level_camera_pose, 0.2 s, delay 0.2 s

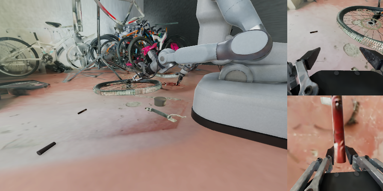R 408 436 1598, -33 91 25, 22 -18 96, 30. L -63 226 888, -65 58 49, 61 1 79, 101. Camera 457, 0 34 94, 100 0 0
R602609650467591525522482596030 L484557472435558549561501579101

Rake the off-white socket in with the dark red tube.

R599609638465591522517483597000
